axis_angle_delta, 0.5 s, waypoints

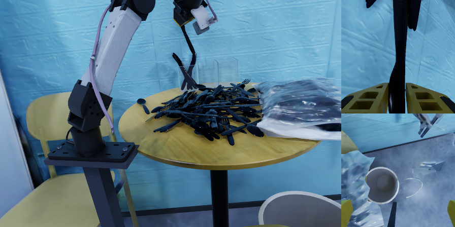R 276 -374 313, 50 0 -87, 1 -100 1, 94. L 470 183 249, 56 51 -65, -78 60 -21, 15. Camera -416 -4 283, 88 27 -38, 25 -96 -12

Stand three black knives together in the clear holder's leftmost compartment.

right position: 0.0 0.0 0.0; rotation: -0.09 -1.00 -0.02 0.1
left position: 1.4 0.4 -7.1; rotation: 0.82 0.46 -0.33 11.6; gripper: 1.1
